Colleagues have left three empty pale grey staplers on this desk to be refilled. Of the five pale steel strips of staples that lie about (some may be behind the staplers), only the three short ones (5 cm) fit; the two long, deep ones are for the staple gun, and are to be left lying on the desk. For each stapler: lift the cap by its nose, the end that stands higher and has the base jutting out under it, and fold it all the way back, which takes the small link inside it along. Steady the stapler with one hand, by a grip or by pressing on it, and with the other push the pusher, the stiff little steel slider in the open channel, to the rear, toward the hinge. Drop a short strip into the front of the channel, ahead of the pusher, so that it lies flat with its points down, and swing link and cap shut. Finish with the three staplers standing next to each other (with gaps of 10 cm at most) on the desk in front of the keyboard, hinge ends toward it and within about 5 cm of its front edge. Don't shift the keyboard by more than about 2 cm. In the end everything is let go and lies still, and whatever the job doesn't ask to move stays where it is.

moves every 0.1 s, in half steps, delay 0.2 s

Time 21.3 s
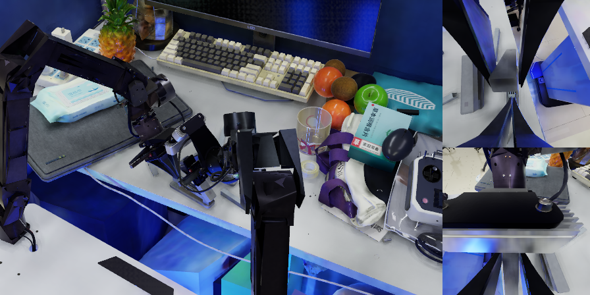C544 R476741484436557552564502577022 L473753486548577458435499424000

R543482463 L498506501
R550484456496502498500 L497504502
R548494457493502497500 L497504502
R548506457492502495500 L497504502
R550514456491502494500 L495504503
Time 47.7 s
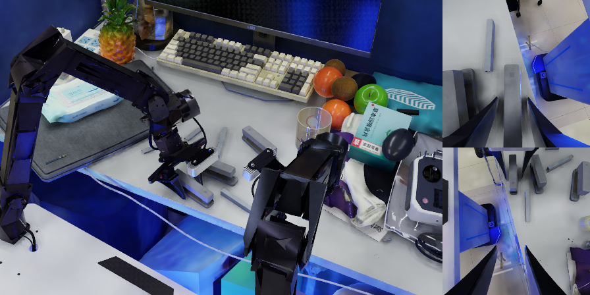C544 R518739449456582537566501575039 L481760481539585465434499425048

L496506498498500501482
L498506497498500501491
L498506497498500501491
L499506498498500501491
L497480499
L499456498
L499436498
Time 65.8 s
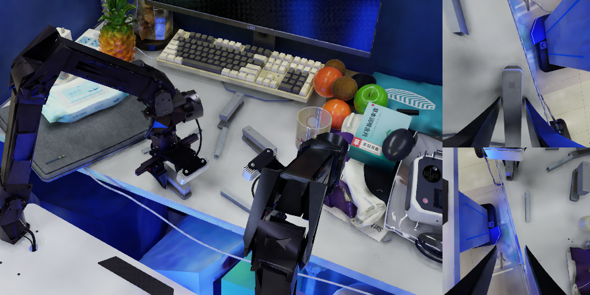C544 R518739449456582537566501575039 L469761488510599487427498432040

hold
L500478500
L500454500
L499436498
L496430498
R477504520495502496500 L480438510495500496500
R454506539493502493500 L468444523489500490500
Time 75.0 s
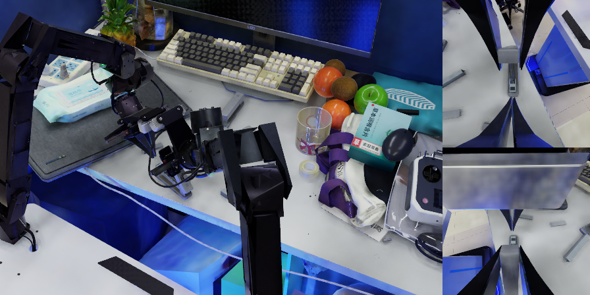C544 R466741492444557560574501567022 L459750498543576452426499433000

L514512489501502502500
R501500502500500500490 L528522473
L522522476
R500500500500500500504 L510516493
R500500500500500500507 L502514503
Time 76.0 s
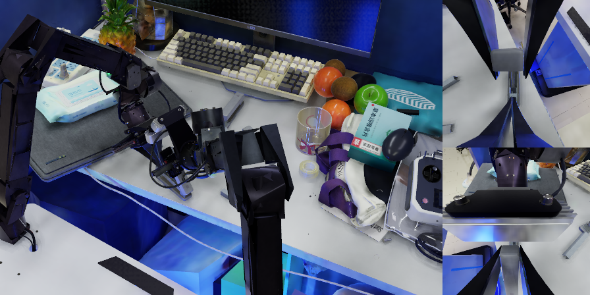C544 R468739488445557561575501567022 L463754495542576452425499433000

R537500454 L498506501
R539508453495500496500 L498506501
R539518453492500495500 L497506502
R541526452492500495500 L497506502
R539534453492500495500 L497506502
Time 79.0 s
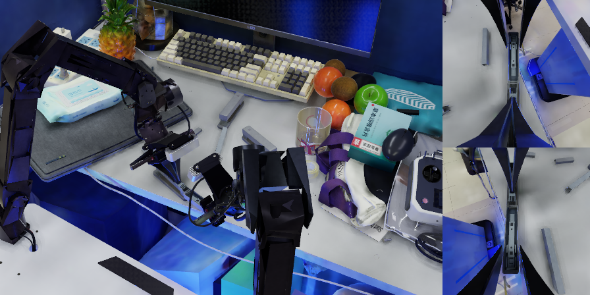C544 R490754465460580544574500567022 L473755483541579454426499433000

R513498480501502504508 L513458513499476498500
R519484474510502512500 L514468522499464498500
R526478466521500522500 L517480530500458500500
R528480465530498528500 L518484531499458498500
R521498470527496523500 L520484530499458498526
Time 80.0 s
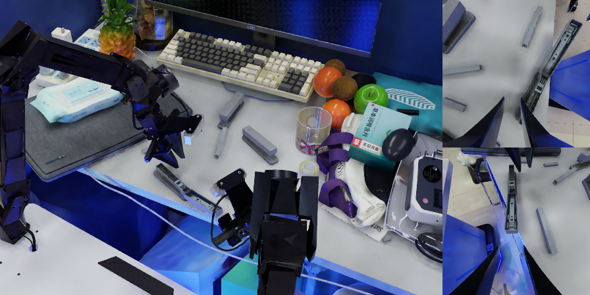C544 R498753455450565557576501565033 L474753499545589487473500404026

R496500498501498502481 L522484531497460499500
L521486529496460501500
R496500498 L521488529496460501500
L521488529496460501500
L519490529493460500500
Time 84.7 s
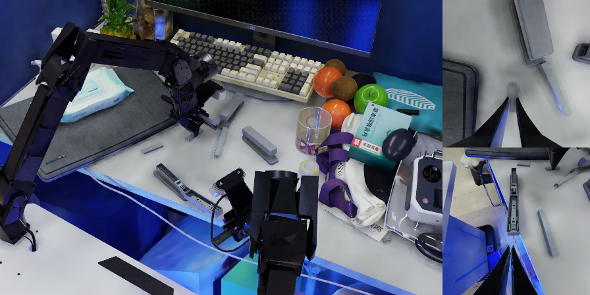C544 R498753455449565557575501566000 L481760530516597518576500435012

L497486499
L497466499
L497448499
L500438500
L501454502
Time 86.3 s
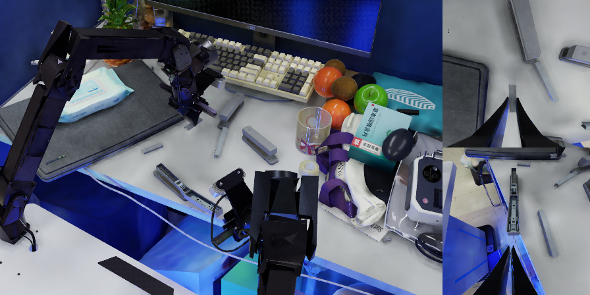C544 R498753455449565557575501566000 L481752530515598516576500435012

L497496488501516497500
L491496475501532494500
L492496469501542494500
L495498470500544493500
L494498468500546493500
L492498469500546493500
L493498471498544494500
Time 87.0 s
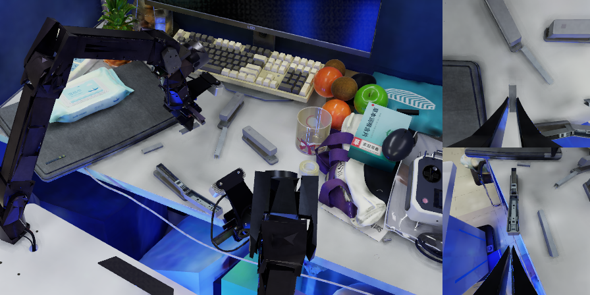C544 R498753455449565557575501566000 L478750523523597510554496416012

L492500469498544494500
L491500468497546492500
L493498467496546493500
L493498467496546493500
L488500463494546494500
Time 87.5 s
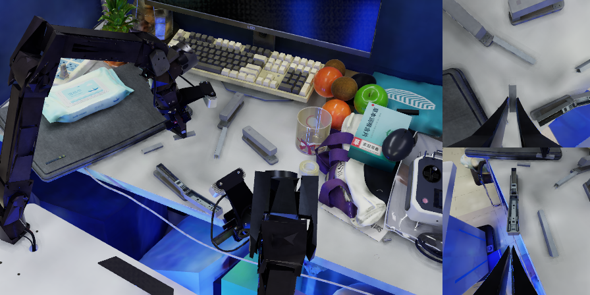C544 R498753455449565557575501566000 L476749516530596500523493403012

L487500461494546494500
L488500463495544496500
L488500463495546496500
L487500461492546495500
L486500459491546497500
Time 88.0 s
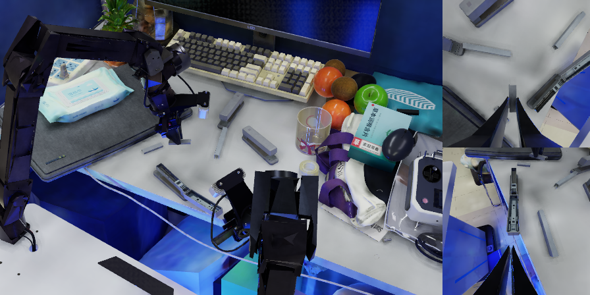C544 R498753455449565557575501566000 L473748508531594487489490401012

L486500459491544497500
L488498460491546497500
L488498460491546497500
L487500458491546497500
L486502457490546499500
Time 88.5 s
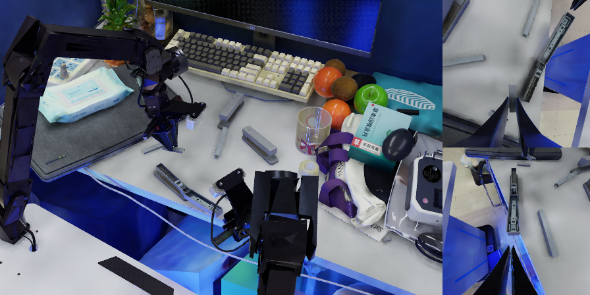C544 R498753455449565557575501566000 L470746501526593473456486411012

L488502460490544499500
L488504463488540500500
L490504470490530499500
L493510478493518500500
L496514483493512500500
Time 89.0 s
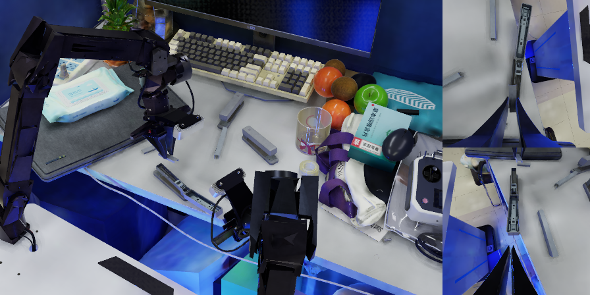C544 R498753455449565557575501566000 L467746494516591463431483429012

L496520486493508500500
L496522486493508500500
L498520487493508500500
L500516488494506502500
L500510488496504501500
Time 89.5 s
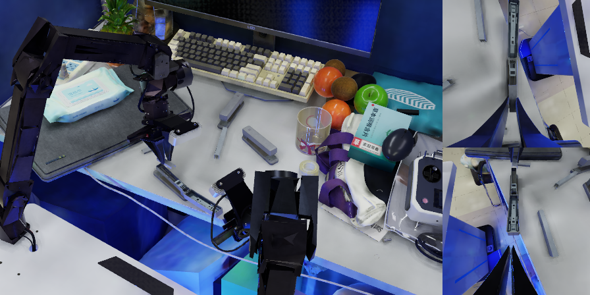C544 R498753455449565557575501566000 L466749492514591461427482434012

L499508491
L497506492
L497504492
L497504492
L498504494
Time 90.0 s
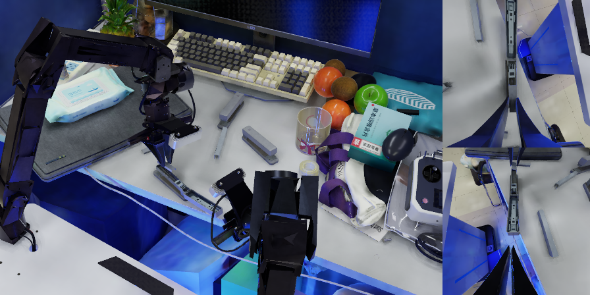C544 R498753455449565557575501566000 L466750492513591460426482435012

L499502496
hold
hold
hold
hold
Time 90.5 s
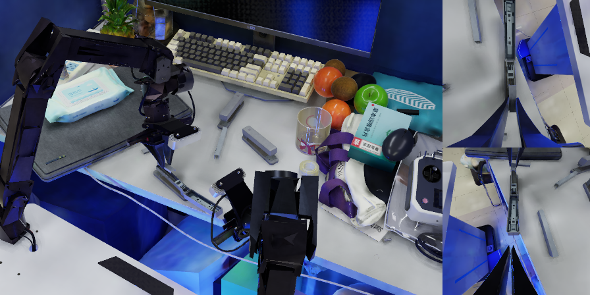C544 R498753455449565557575501566000 L466750491513590459426481436012

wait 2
L502506499
L501512497
L501512497
L502508499
L501506502
L501506502
L502504503
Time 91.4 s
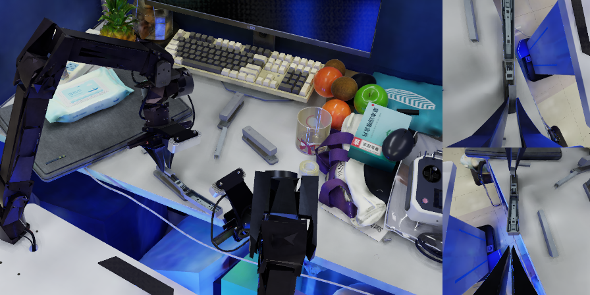C544 R498753455449565557575501566000 L466752490513590458425481436012

L505504504
L506504506
L504502507
L502504506
L501506504
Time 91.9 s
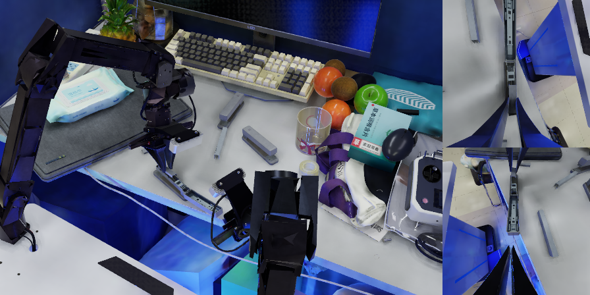C544 R498753455449565557575501566000 L467752491513590458426481436012

L499504503507498493500
L498502504515496486500
L499500506512496490500
L502500506507498496500
L501498504
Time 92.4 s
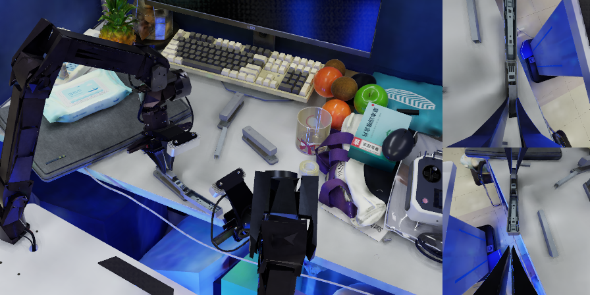C544 R498753455449565557575501566000 L467753490519590462425488435012

L501498504
L499498506
L500498507
L501498504
L501498504
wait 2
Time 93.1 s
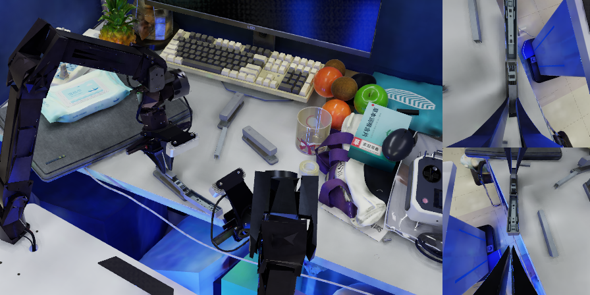C544 R498753455449565557575501566000 L467753491519591463425489434012

hold
L501500502500500500508
L500500500500500500508
L500500500500500500506
hold
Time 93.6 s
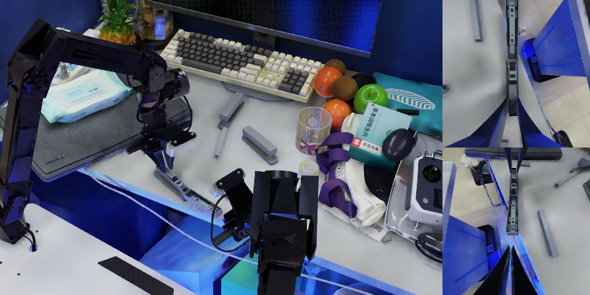C544 R498753455449565557575501566000 L467753491519591463425489434018

hold
hold
L491476508498500497500
L484452515496500493500
L469458532489500486500
L458480542482500480500
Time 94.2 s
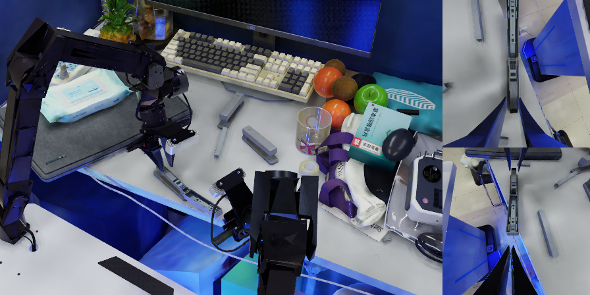C544 R498753455449565557575501566000 L465749493521591464426491434019

L451494549480502477500
L471498526485504484500
L473498525485504481500
L467494531483504478500
L460496541484500479500
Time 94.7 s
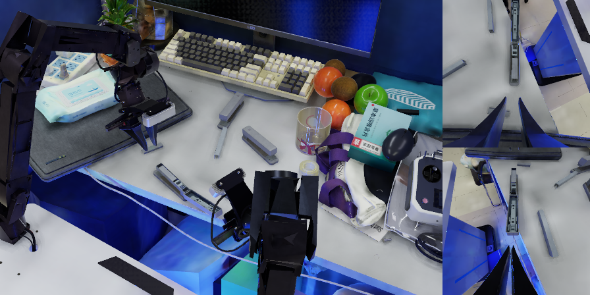C544 R498753455449565557575501566000 L457747503533583455425494434019

L471496528485502481500
L479494519486504483481
L483494514489502486481
L486494511489502490493
L489496509489502490500
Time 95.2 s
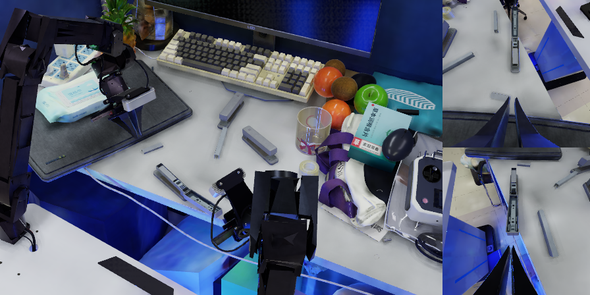C544 R498753455449565557575501566000 L449746512543574449425498434000

L491498504490500492500
L491496504493500493500
L493496504493500493500
L493496507492500491500
L495496503491500494500
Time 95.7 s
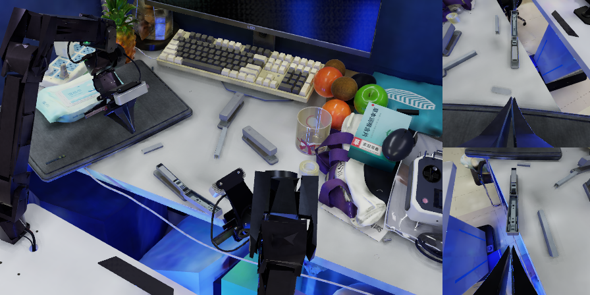C544 R498753455449565557575501566000 L446746516546570446424499435000

L499496498494500494500
L501498494495500496500
L501498494495498496500
L501498494494498499500
L502498496
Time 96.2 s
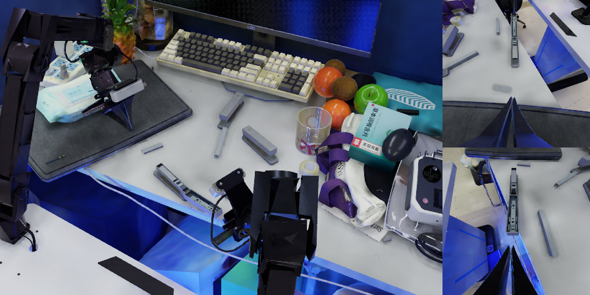C544 R498753455449565557575501566000 L445746517547568445424500435000

L502498496
hold
hold
hold
hold
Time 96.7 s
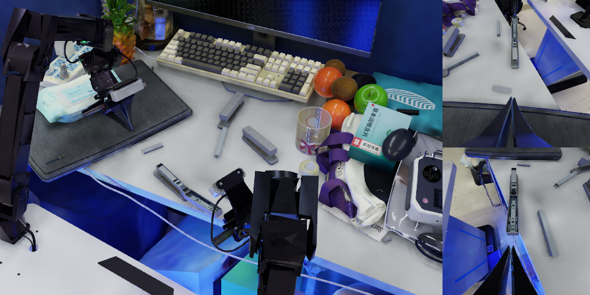C544 R498753455449565557575501566000 L445745516548567444425499434000

R499514503
R498526504
R495530508500502500500
R495526510
R494514516
R492504517
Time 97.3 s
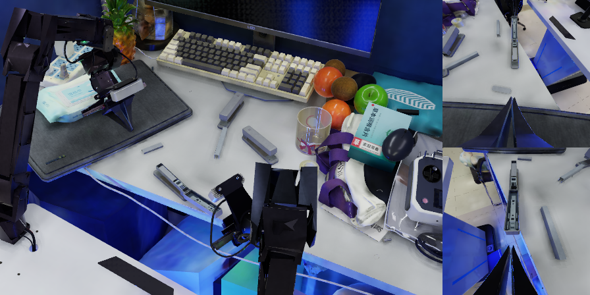C544 R497758456449565556575502566000 L445745516548567443425499434000

R489498519
R490498518
R493474514
R496450512
R492438513
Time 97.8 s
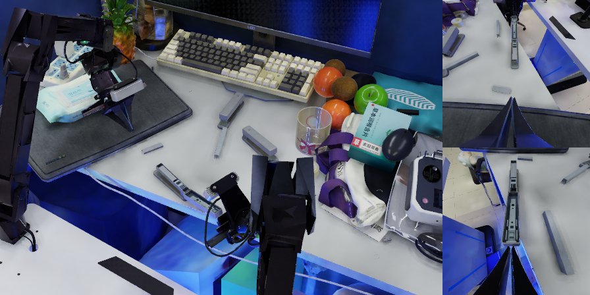C544 R494758459449565556575501566000 L445746516548567443425499434000

R488440515
R479444523
R471444533
R478462524
R475468528
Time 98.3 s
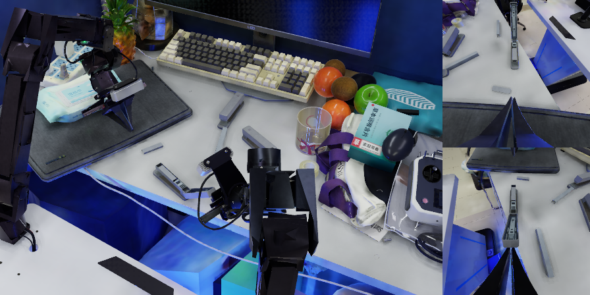C544 R490743465449565557575501567000 L445746516548567443425499434000

R467468538
R472470535
R470482538
R462488548
R470488538
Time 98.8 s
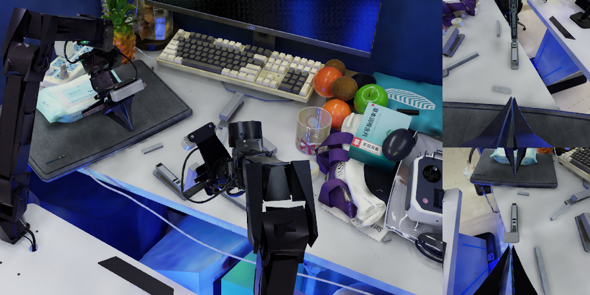C544 R483737472449565556575501566000 L445746516548567443425499434000

R471496540
R462504551
R468502540
R471508540497504495500
R466518551491504489500
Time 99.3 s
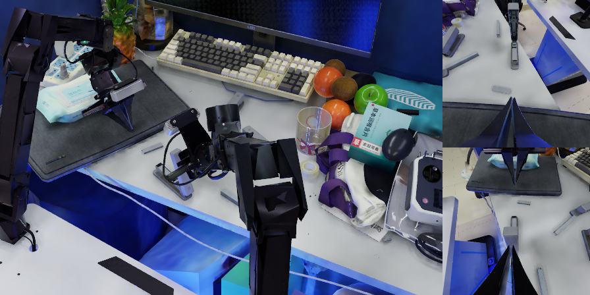C544 R474737482449566555574502567000 L445746516548567443425499434000

R473520532492502491500
R481530522491502489500
R479538530491504489500
R476548530488502489500
R484548523488502489500
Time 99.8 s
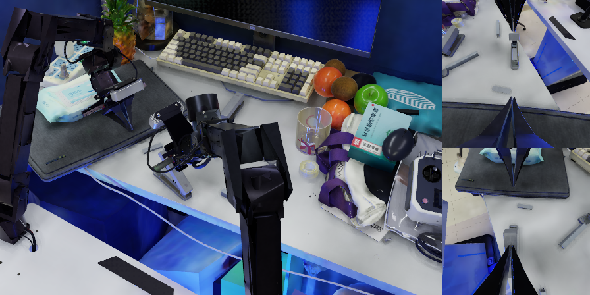C544 R467743491454573551575501566000 L445746516548567443425499434000

R492540517492502491500
R493536512497502495500
R497520507
R501512502
R511486488498502497540
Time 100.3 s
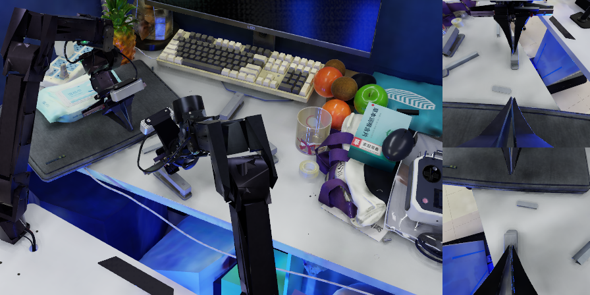C544 R464751495456576548575501566000 L445746516548567443425499434000

R519458478495502496540
R535458458495502496529 L510500486503500501540
R547464451501502497509 L523502473504500502540
R551478446 L530500469507500503537
R533484467 L522498483506498501518
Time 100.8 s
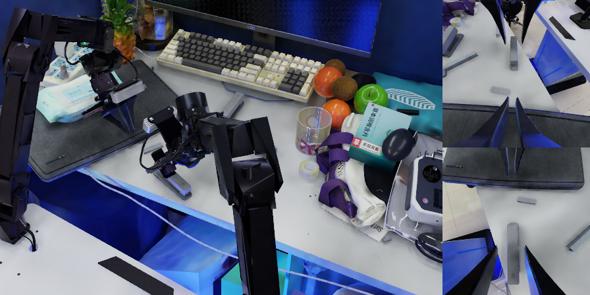C544 R469746488459579546576502565039 L447746513547568443424498435031

R531480468502498499500 L526498478507498503506
R537480454 L535500463509498506500
R548480445500498500500 L545500452510500505500
R532484465 L530502473508498505500
R531486463500498500500 L528504477509496506500
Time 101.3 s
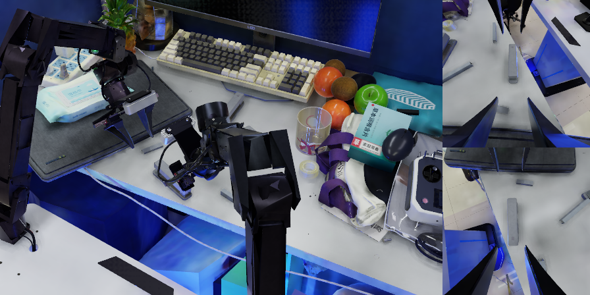C544 R480744477461580545577501564039 L455746503544571446424499436048

R538486452499496498500 L533504467510498508500
R548484445 L543502456512500507500
R531486463 L529502474510498505500
R530488462 L523502485508496505500
R534486454500498500500 L522504483509496506500
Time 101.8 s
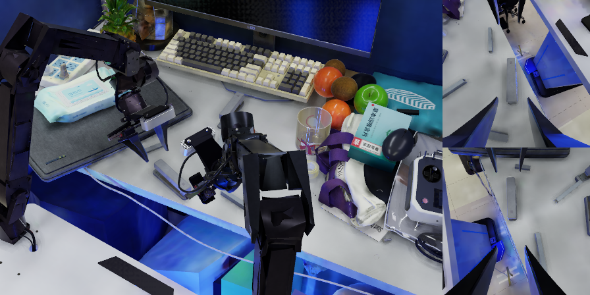C544 R489742467462581544576501564039 L463746494541575449423498436048

R539486453 L525504479509498503500
R532488460499498498500 L521502484509498503500
R515492476 L511502498507498503500
R511494481 L503500505
R513494480 L501500509
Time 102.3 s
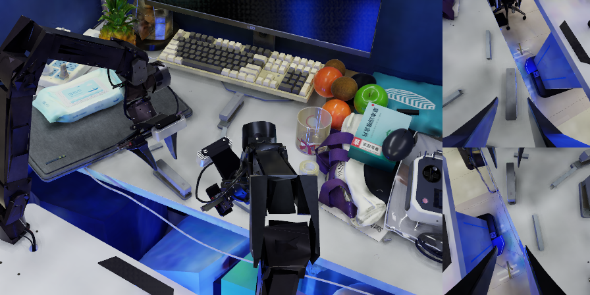C544 R497740458463582543577501564039 L467746489539578451424497435048

R515492479 L501500509
R511492483 L501500509
R509492485 L500500507
R507494486 L502500506
R507494486500498500500 L501500504
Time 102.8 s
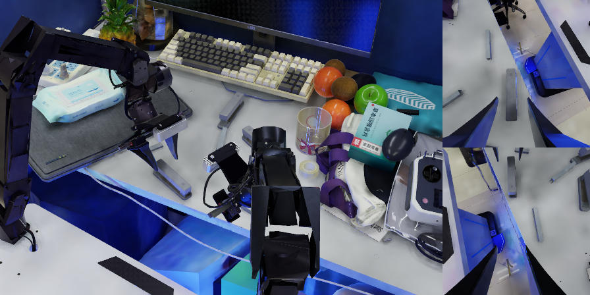C544 R500740453463582543576501564039 L467747489539579452424497435048

R507494488
R505494490
R502494492
R499496496
R497496499
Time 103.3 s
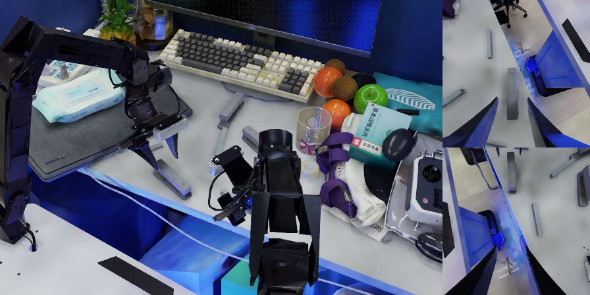C544 R502739451463583542576501564039 L467746490539579453424498435048

R497496499
R497496499
R497494499
R497496499
hold
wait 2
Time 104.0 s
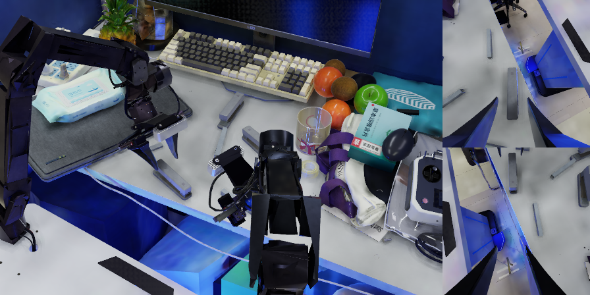C544 R502739451462582542576501565039 L467746490539579453424498435048

L504526499
L507550500
L515566493
L519566485
L515548490
L508530497
L503514501
